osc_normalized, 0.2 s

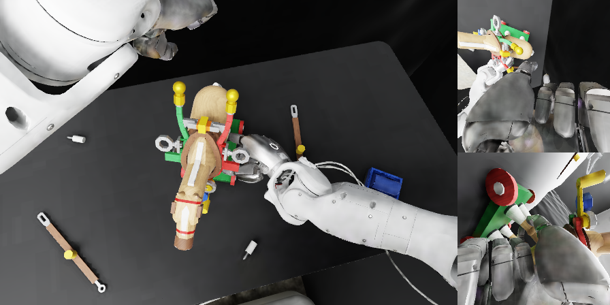R 489 14 68, 20 80 -56, -97 25 0, 16, tips -37 -88 191, -35 -110 192, -18 -80 94, 2 -81 88, 23 -81 82. L 572 40 386, 41 12 -90, 63 -75 19, 32, tips -41 80 195, -40 119 195, -17 77 97, 3 78 91, 24 78 85. Camera 265 36 727, 33 -7 -94, -21 -98 0

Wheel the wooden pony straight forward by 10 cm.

[-0.020, 0.003, 0.000, 0.000, 0.000, 0.000, 1.00, 0.000, 0.000, 0.000, 0.000, 0.000, 0.000, 0.000, 0.000, 0.000, 0.000, 0.000, 0.000, 0.000, 0.000, 0.000, 0.000, 0.000, 0.000, 0.000, 0.000, 0.000, 0.31, 0.000, 0.000, 0.000, 0.000, 0.000, 0.000, 0.000, 0.000, 0.000, 0.000, 0.000, 0.000, 0.000, 0.000, 0.000]
